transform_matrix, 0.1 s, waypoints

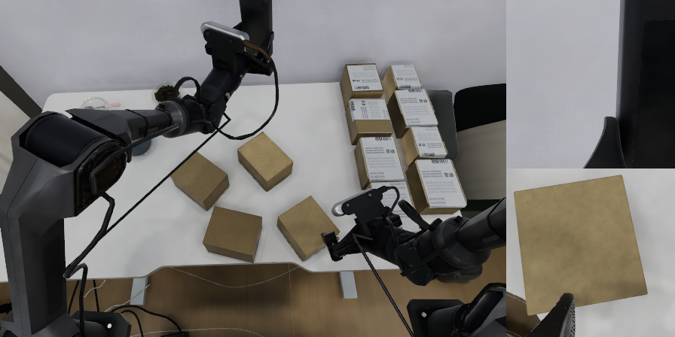R 199 -183 130, 47 21 -85, 40 -92 -1, 99. L 547 -6 343, 87 -49 7, -49 -87 0, 62. Camera -1 3 770, 48 1 -88, -3 -100 -3
right matrix: 0.786 0.396 0.475 0.199 0.333 -0.918 0.214 -0.183 0.520 -0.010 -0.854 0.130; gripper: 0.099
left matrix: -0.064 -0.491 0.869 0.547 0.035 -0.871 -0.490 -0.006 0.997 -0.001 0.073 0.343; gripper: 0.062

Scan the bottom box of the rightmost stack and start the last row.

right matrix: 0.755 0.444 0.483 0.195 0.371 -0.896 0.244 -0.161 0.541 -0.005 -0.841 0.134; gripper: 0.100
left matrix: -0.064 -0.497 0.866 0.547 0.041 -0.868 -0.495 -0.007 0.997 0.004 0.076 0.343; gripper: 0.045
